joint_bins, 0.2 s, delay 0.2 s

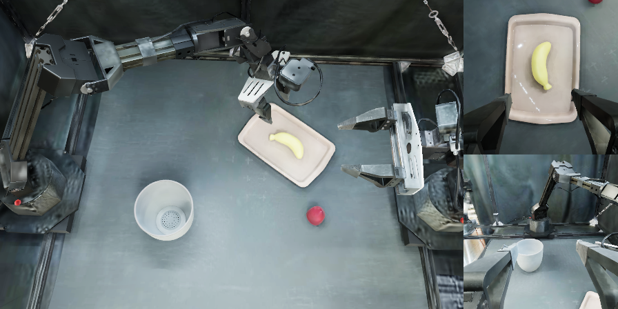R joints 0 -57 67 0 -14 0, 1 -172 328, 0 100 4, 100 0 -1, 67. L joints 28 35 -26 -27 66 67, 186 -83 133, -27 -43 -86, -85 53 0, 68. Camera -282 9 902, 41 1 -91, 4 -100 1

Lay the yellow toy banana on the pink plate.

128 128 128 128 128 128 253 128 128 128 128 128 128 254
